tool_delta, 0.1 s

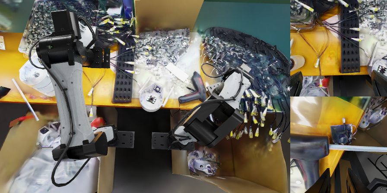R 318 743 220, -3 100 -5, 34 -4 -94, 24. L -188 524 318, 2 89 45, 100 -1 -4, 98. Camera 829, 0 95 31, 100 0 0

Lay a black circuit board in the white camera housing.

R520500495503504501501 L500500500500500500500
